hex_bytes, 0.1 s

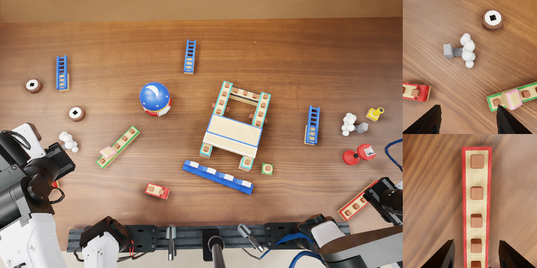R 473 706 37, 15 98 10, 58 -1 -81, 37. L -350 590 128, -31 82 48, 84 0 54, 43. Camera 780, 0 95 30, 100 0 0

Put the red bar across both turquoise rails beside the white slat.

7E67F38348017D2800997800800800800800800873
